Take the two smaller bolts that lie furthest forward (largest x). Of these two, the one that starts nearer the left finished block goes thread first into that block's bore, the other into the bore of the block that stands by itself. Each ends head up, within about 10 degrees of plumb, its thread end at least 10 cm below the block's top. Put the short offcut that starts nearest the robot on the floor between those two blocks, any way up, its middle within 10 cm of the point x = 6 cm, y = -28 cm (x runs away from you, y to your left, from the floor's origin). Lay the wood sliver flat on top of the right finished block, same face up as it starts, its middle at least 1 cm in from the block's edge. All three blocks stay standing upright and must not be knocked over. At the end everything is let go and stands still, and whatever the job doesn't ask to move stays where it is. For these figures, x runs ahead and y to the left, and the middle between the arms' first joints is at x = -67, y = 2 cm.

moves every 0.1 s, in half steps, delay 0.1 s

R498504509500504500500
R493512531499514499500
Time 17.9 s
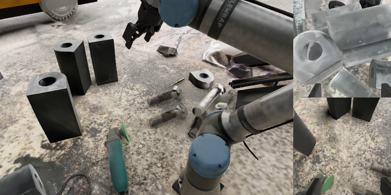C539 R490572413464587535571502570087 L330579257470590532571499570088

R486528569497528497500
R482544606496544496500
R486564639497558497500
R498584666497568497500
R515608685497576497500
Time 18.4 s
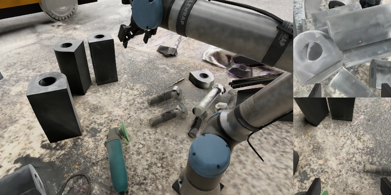C539 R487582434478588541589501545087 L330579257470590532571499570088

R539630698498582496500
R564652700501586496500
R592670695504588496500
R616684682506586497500
R637690661508584497500
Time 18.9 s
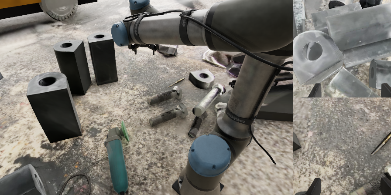C539 R500615478510588546598499480087 L330579257470590532571499570088

R649690633508578497500
R652680604510570495500
R644664577510560495500
R627638551510550495500
R598604532508538497500
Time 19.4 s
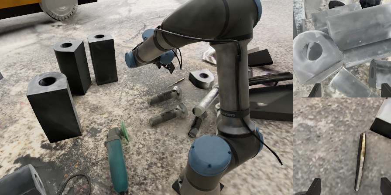C539 R533656503538584538572499431087 L330579257470590532571499570088

R563564517504524498500
R526528507501510499500
R506506503
hold
hold
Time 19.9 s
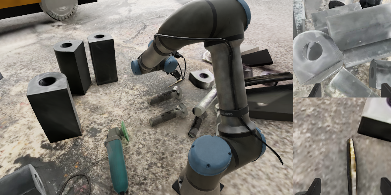C539 R544667506544583534561500421087 L330579257470590532571499570088

hold
R506510500500500500460
R513522498500500500460
R517528496500502500460
R514522497500502500473
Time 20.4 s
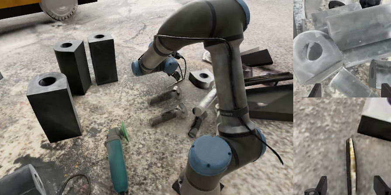C539 R545669506544583535561500421055 L330579257470590532571499570088

R510520501500502500488
R512520505
R512520508
R510516507
R509514505
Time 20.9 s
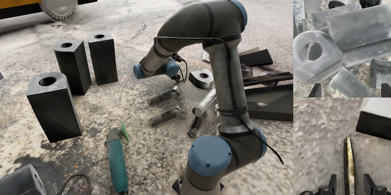C539 R547673507545583534561500420044 L330579257470590532571499570088

R507512504
R507512504
R506512505
R506510505
R504508504
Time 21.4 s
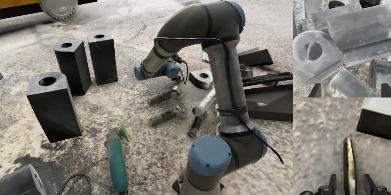C539 R549676508545583534561500420044 L330579257470590532571499570088

R504506504
R503506503
R503504503
R503502500500500500460
R503502500500500500460
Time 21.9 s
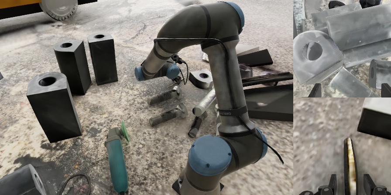C539 R549677508545583534561500420043 L330579257470590532571499570088

R501502501500500500460
R500502500500500500472
R501502499500500500481
R501502499500500500481
R501502499500500500481
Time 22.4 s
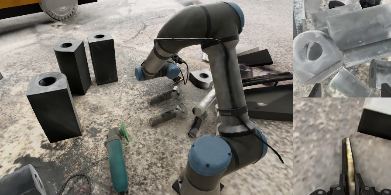C539 R549677509545582535561501420018 L330579257470590532571499570088

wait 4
R501496499
R501492499
R501482499
R500474500
R499478501
R499488501
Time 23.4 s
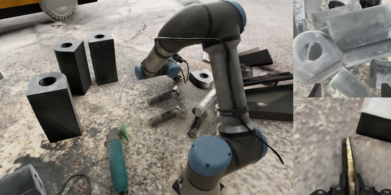C539 R550674508545583534561500420018 L330579257470590532571499570088

R499496501
R499496501
R499496501
R499496501
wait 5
R477484514499492501490
R413442545497476503490
R325380579496452507490
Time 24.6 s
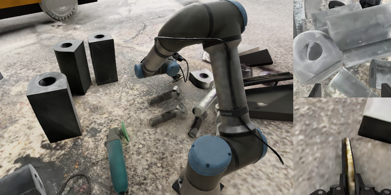C539 R547671510543583535563500422018 L330579257470590532571499570088

R246318591496434507490
R321366556497452506490
R303342537499448504490
R280310516500438506490
R307330513502446504490
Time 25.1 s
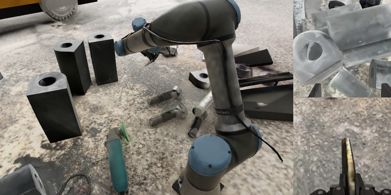C539 R502638524522585547589502455018 L330579257470590532571499570088

R338348487503452503490
R359360477503456503490
R357354472503456503490
R441436484501480501490
R486486495
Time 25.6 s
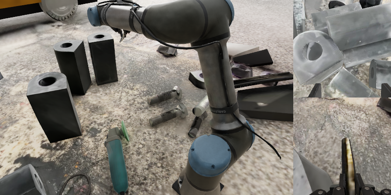C539 R464602522500585553599506492018 L330579257470590532571499570088

hold
hold
hold
R485500508499494499490
R449492526501482496490
R403488547503466494490
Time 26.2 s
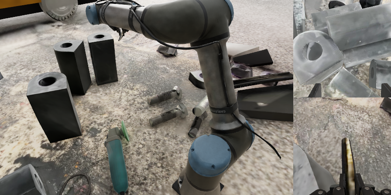C539 R462601522498585553600505494018 L330579257470590532571499570088

R376488555507456493490
R382492549505458494490
R416498532505470494490
R460504515501486496490
R489504503
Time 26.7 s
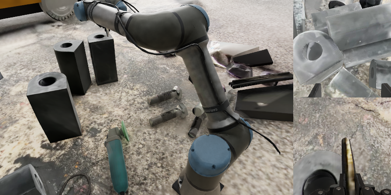C539 R440598532487583555598501522018 L330579257470590532571499570088

R499504501
R500504500
R500504500
R500506500
hold
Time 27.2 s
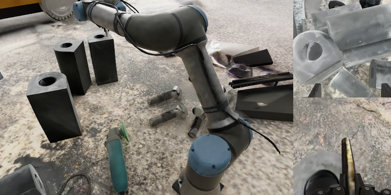C539 R440598532487583555597500523018 L330579257470590532571499570088

hold
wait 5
R501510496
R501518493
R501514493
R503504494
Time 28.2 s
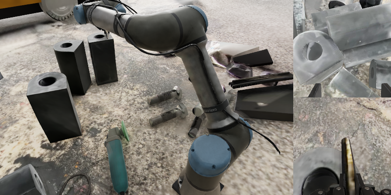C539 R440602532488583554597500523018 L330579257470590532571499570088

R503502494
R503504494
R500500497
hold
R501496499
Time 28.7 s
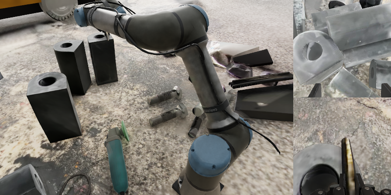C539 R440604531488583554597500523018 L330579257470590532571499570088

R501496499500500503525
R501496499500500503525
R501496499500500503525
R503494500500500500519
R503496500500500500505
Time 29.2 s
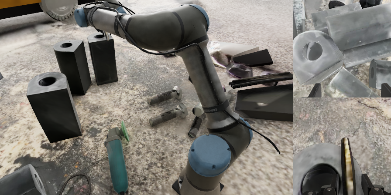C539 R440604531487583554597501523043 L330579257470590532571499570088

hold
hold
hold
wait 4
R501488496
R501478490
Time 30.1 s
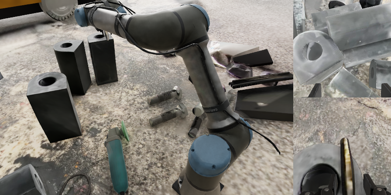C539 R440603531487583554597501523043 L330579257470590532571499570088

R502470486
R499468486
R501476490
R500480492500500500525
R500480492500500500525
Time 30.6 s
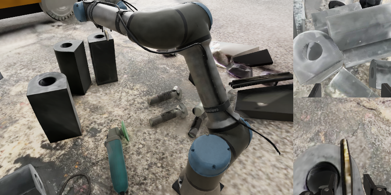C539 R441598528487583554597501523043 L330579257470590532571499570088

R498486493500500500525
R498492496501500501512
hold
hold
hold
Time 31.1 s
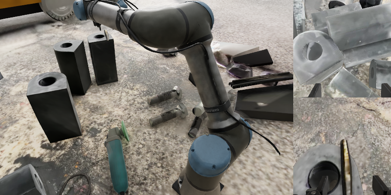C539 R441596527486583555597501523068 L330579257470590532571499570088

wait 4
R540498504497500497500
R639492508493500493500
R758488503488498489500
R702488498493498493500
R716492478491498495500
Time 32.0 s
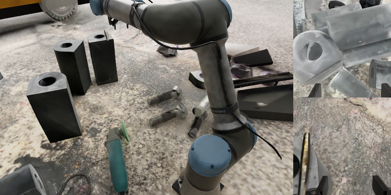C539 R474594527490586550597497524068 L330579257470590532571499570088

R712496461491498495500
R722500453490500493500
R601500473
R527502492
hold
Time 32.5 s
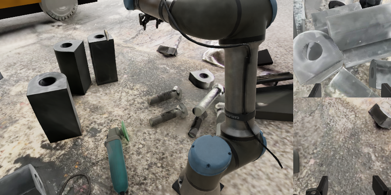C539 R505593521492588546597496524068 L330579257470590532571499570088

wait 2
R523520505
R581570512496498499500
R662638515493498499500
R732700501487498499500
R664642493492500500500
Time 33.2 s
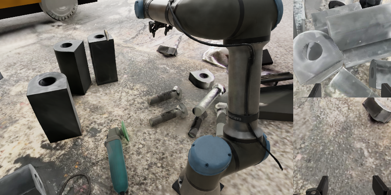C539 R524609523492590543597496525068 L330579257470590532571499570088

R681650468493498502500
R701664440494498503500
R680644442493498502500
R646620433
R627606426497498503500
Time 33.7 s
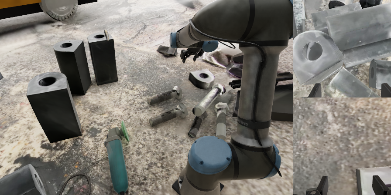C539 R567644513491592538596499527068 L330579257470590532571499570088

R630606421
R555546464
R512512492
hold
hold
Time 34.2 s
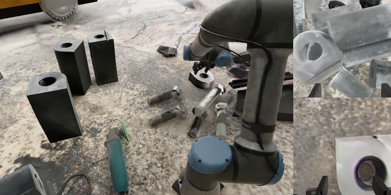C539 R583657503489592537596500527068 L330579257470590532571499570088

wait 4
R500512500500498500500
R500524503500494500500
R502534504500490500500
R503530503500492500500
R502526507
R499526510
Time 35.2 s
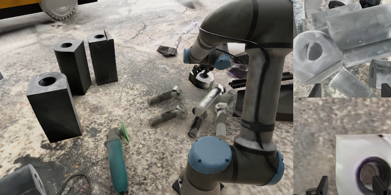C539 R583662504487592536595500532068 L330579257470590532571499570088

R498532511
R496526510
R498522509
R497516506
R499512504
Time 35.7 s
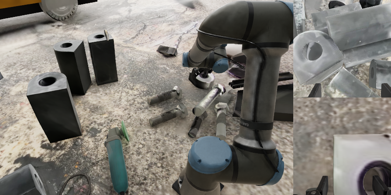C539 R582668506487592536595500532068 L330579257470590532571499570088

R499508504
R500506503
R500504503
R500502500500500500460
R500500500500500500460
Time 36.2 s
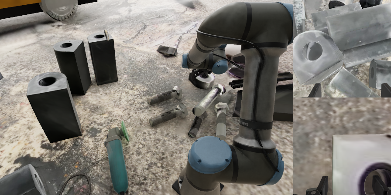C539 R582670507487592536595500532068 L330579257470590532571499570088

R500500500500500500460
R500500500500500500460
R501498499500500500460
R501498499500500500460
R501498499500500500460
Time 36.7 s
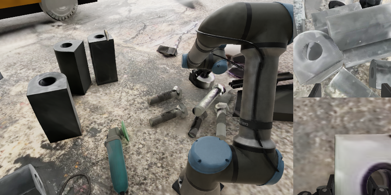C539 R582670507487592536595501532047 L330579257470590532571499570088

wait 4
R501496501
R500494500
R499486501
R500480503
R500474503
R499468504
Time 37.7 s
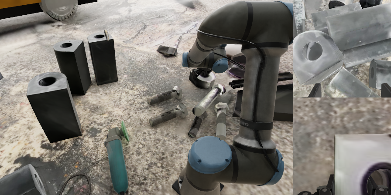C539 R582668506487592536595501532047 L330579257470590532571499570088

R500464503
R499462501
R499468501
R499468504
R499468504
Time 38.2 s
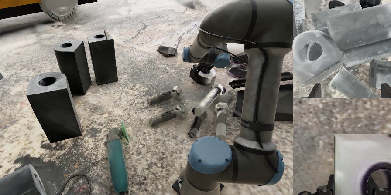C539 R582661506487592536595501532047 L330579257470590532571499570088

R499464504
R499464501
R499468504
R499480504
R499492504
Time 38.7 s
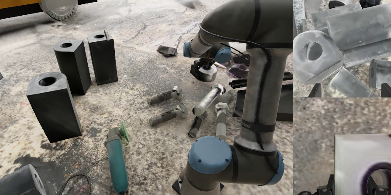C539 R582654506487592536595501532047 L330579257470590532571499570088

hold
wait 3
R483500504500494500490
R437504507499480499490
R369510510497458497490
R301520508496438496490
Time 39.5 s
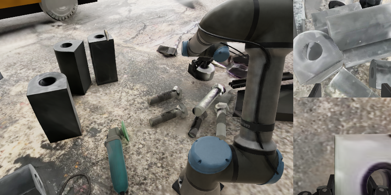C539 R572654508484593534591500543047 L330579257470590532571499570088

R246526496496420496490
R206530472496404496490
R179530442496394496490
R291522453497430497490
R286522432499428499490
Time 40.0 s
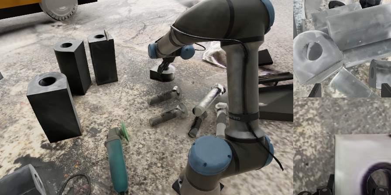C539 R515659502470594517547499588047 L330579257470590532571499570088

R263524400499416499490
R286520408497424500490
R310520394497428500490
R304522370499422501490
R322518381497430503490
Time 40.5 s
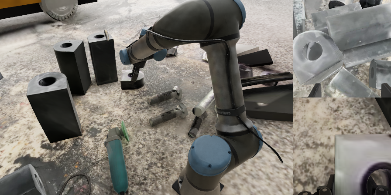C539 R462663478466594494483500598047 L330579257470590532571499570088

R356516382497438503490
R364516370497438503490
R333516333497424506490
R387514372497444503490
R433510419499464501490
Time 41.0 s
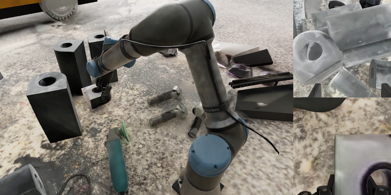C539 R429665448471593477437499577047 L330579257470590532571499570088

R474508463497484500490
R495506490
R501504499
R501504499
R501504499
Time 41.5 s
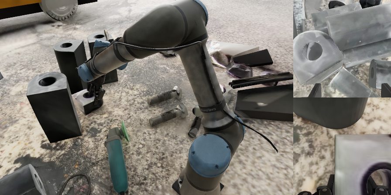C539 R425666444472592474431500573047 L330579257470590532571499570088

R501504499
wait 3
R500508500
R500514500
R500516500
R500514500
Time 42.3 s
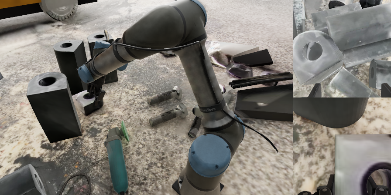C539 R425668443472592473431500573047 L330579257470590532571499570088

R500510500
R500508500
R500506500
R499504501
R499502501501500501522
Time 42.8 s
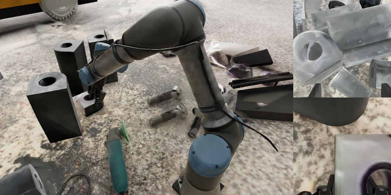C539 R426670443472592473431500573047 L330579257470590532571499570088

R499500501501500501522
R499500501501500501522
R500498500501500499517
hold
hold
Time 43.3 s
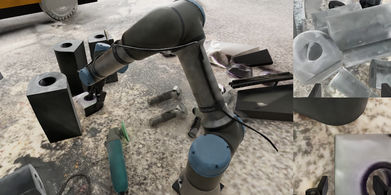C539 R426670443472592474431500573069 L330579257470590532571499570088

hold
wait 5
R504490504
R507478507
R510470509
R510470509
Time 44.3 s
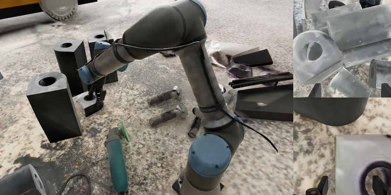C539 R426667444472593474431500573068 L330579257470590532571499570088

R510470509
R509474508
R509474508500500500495
R509474508500500500495
R507482507500500500495
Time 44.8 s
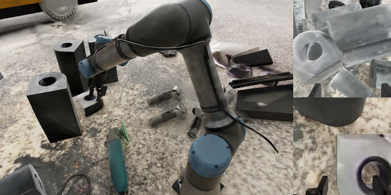C539 R428661446472593474431500573066 L330579257470590532571499570088

R504492504
hold
hold
R519496503500502500500
R567488510503508497500
R637480514505514494500
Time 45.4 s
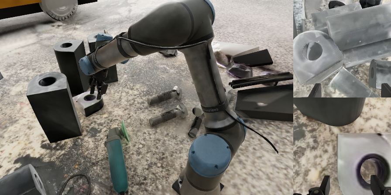C539 R432659447472593475432500574063 L330579257470590532571499570088

R703474512509518490500
R752474497512522487500
R779482473512524484500
R788494446512526484500
R777506422511526483500
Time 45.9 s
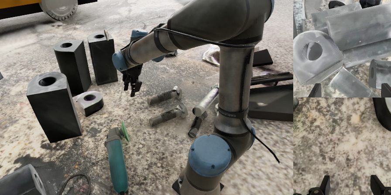C539 R488654444479597487446499584063 L330579257470590532571499570088

R751516407509524484500
R711524403506520484500
R658524416505516488500
R597518445502510491500
R543510474500506497500
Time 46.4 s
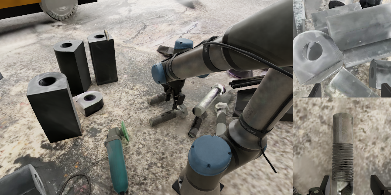C539 R530658426488599495459500591063 L330579257470590532571499570088

R511504494
hold
hold
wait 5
R499512499
R499524499500502500500
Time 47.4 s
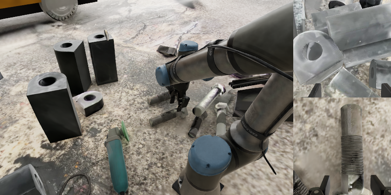C539 R534659424489599495460500592063 L330579257470590532571499570088

R498532496500504500500
R498526496
R497524497
R497524500
R499524499
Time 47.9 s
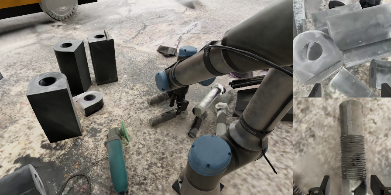C539 R534664424489599495462500593063 L330579257470590532571499570088

R497520497
R497518497
R497518497
R499516499
R499514499
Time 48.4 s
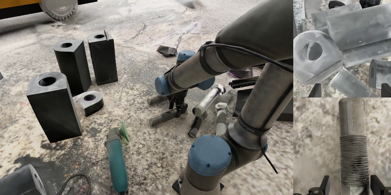C539 R533669424489599495462500593063 L330579257470590532571499570088

R499512499
R497512497
R497510497
R499510499
R499508499
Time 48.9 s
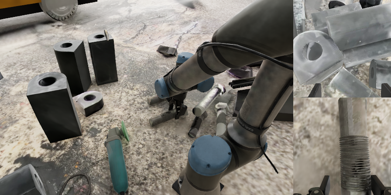C539 R533671424489599495462500593063 L330579257470590532571499570088

R499508499
R499506499
R500506497
R499506499
R499506499
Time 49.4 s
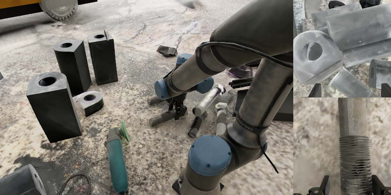C539 R533673423489599495462500593063 L330579257470590532571499570088

R499506499
R499506499
R499508499
R499506499
R500504497
